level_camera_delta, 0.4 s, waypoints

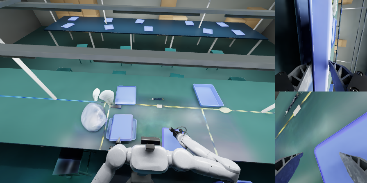R 387 1176 424, -17 75 64, 69 55 -46, 70. L -164 1209 349, 14 32 94, 0 -95 33, 30. Camera 1276, 1 77 64, 100 -1 0

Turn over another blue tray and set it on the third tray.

R499494495502504504499 L500496501500500500496
